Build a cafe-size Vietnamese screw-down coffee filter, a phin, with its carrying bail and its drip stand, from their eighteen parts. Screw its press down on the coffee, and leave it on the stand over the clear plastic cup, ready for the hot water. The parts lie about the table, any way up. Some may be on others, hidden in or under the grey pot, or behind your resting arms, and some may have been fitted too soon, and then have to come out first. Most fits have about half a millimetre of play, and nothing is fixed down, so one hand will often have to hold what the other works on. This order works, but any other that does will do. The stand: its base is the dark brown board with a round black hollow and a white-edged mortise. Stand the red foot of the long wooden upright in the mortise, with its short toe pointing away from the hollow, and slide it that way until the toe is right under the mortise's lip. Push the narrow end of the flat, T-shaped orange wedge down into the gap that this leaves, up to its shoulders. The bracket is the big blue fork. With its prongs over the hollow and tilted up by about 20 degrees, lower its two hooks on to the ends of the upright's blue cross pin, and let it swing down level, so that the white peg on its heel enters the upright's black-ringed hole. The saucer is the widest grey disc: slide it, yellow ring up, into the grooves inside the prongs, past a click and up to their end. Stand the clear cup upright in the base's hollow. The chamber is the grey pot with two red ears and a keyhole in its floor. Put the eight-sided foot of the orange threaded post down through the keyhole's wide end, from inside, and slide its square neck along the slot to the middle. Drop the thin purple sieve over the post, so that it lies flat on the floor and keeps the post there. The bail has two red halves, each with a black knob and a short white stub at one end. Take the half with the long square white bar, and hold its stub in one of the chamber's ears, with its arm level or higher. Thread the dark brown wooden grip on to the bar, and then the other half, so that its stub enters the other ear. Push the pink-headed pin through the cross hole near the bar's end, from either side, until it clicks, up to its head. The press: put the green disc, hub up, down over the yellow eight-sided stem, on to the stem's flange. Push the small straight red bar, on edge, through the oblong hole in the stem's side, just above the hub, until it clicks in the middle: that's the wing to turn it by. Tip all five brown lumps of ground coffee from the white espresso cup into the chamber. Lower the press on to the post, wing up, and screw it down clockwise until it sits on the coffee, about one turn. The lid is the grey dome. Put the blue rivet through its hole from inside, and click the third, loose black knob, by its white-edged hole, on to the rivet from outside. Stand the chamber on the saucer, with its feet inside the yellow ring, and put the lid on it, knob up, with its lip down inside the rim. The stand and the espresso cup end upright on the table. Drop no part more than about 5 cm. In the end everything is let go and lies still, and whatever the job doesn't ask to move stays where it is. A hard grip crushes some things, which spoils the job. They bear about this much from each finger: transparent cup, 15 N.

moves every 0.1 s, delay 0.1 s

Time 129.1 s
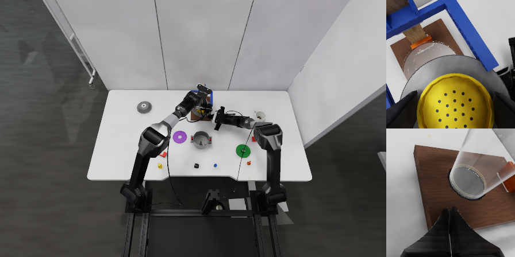C563 R524757405426549545530465589000 L515728406525586545584504446072

L497502509
L497502510
L497502510
L497501509
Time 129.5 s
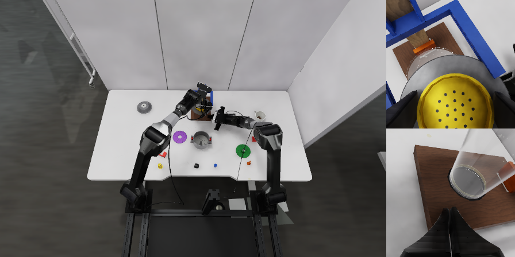C563 R524757405426549545530465589000 L515728409525586545584504446072

L497502509
L497502509
L497502509
L498502506
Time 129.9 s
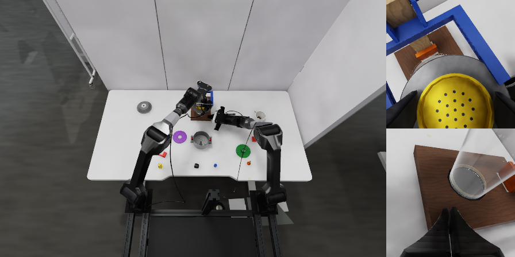C563 R524757405426549545530465589000 L516728411525586544584504446072

L499502503
L499502502
L498502502
L497502503
L497502503
L497502503
L497502503
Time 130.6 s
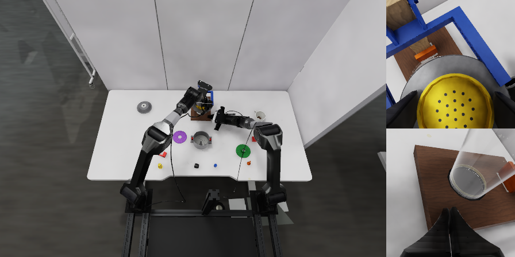C563 R524757405426549545530465589000 L516728411525587544584504446072

L498501502
hold
hold
hold
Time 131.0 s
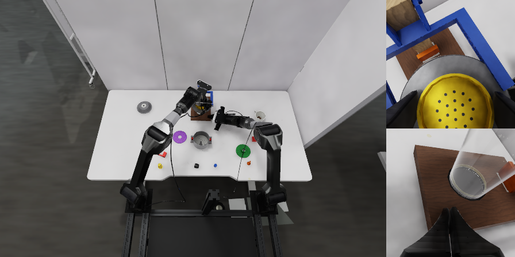C563 R524757405425549545530465589000 L515729411524587544584504446072

hold
R500502500
R500504500
R499506500
R500508500
R500509501
R500511501
R500513501
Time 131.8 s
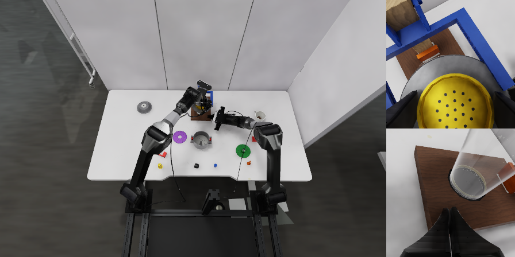C563 R524757405424548545530465589000 L515729411524587544584504446072

R501514501
R501515501
R501517501499501497500
R501518501499501497500
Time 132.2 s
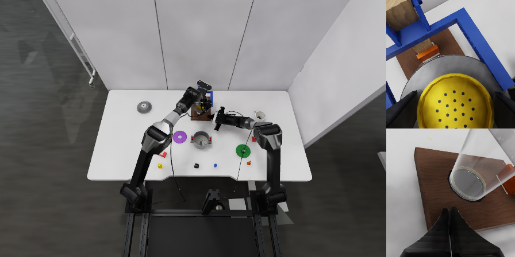C563 R523757405424546545530464588000 L515729411524587544584504446072

R502520501498502497500
R502521500498502497500
R502522500498502496500
R503522499497502496500
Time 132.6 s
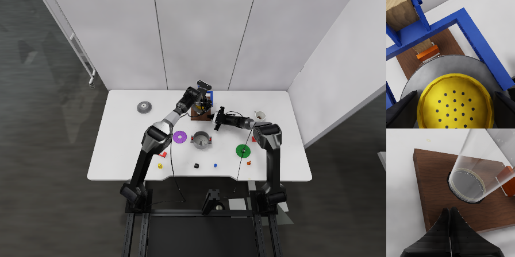C563 R523757406423545545531463588000 L515729411524587544584504446072

R503522499497502496500
R503523499497502496500
R503524499497501495500
R503525499497501495500
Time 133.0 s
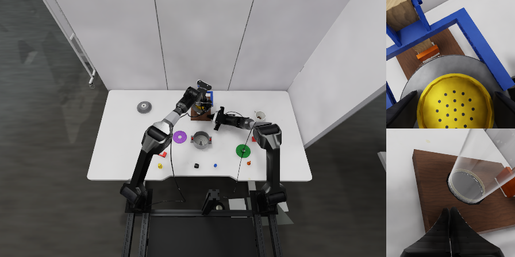C563 R523757406423544546531463588000 L515729411524587544584504446072

R503526499496502495500
R504526498496502495500
R504527498496502495500
R504528498496502495500
R504528498496502495500
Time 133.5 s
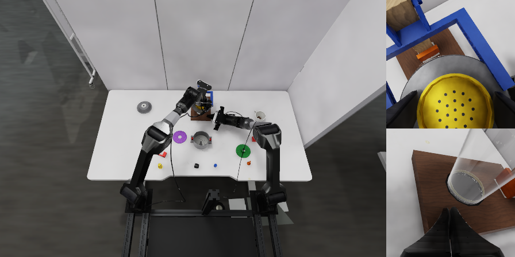C563 R522757406422543546531463588000 L515729411524587544584504446072

R504528497496502495500
R504529497496502494500
R504530497495502494500
R505530497495502494500
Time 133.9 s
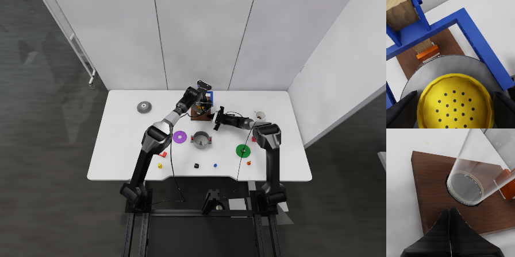C563 R522757406422543546531462587000 L515729411524587544584504446072

R505531497495502494500
R505532497495502494500 L500499506
R505532497495502494500 L499497511501500500490
R505532497495502494500 L498496513
R505533496495502494500 L498497514502500501490
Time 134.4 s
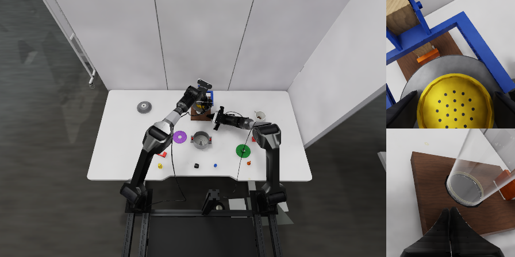C563 R522757407422542546531462587000 L516728413525587543584503446072

R505533496495502494500 L498497516
R505534496495502493500 L498497518504499500490
R506534496494502493500 L496498520504499499490
R506535495494502493500 L495498522505499499490
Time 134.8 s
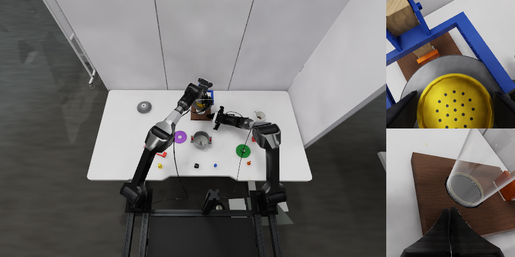C563 R522757407422541546531462587000 L516727414524588541584503445072

R506537495494502493500 L495498520506500499490
R506538495494502493500 L495499518506499500490
R506538494494502493500 L495499516506499500490
R506539494494502492500 L496499515506499500490
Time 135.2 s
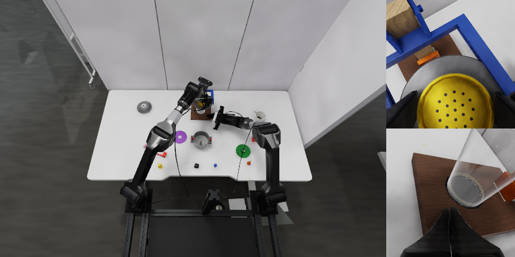C563 R522757408421541547531461587000 L516727416525588541583502445072

R506539493494502492500 L497500513505499500490
R506539493493502492500 L499501510504499500490
R506539493493502492500 L499502509503499500490
R506539493493502492500 L499503508
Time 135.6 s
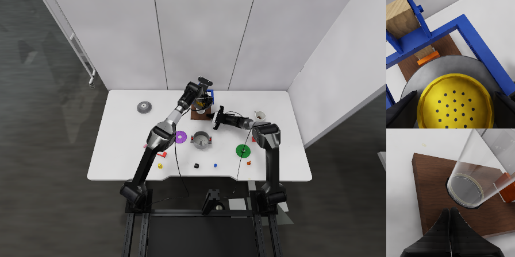C563 R522757408421540547531461587000 L516727416525588541583502445072

R506539494493503492500 L500504507
R506539493493503492500 L500504507502500500490
R506539493493502492500 L500504506
R506539493493502492500 L499503504
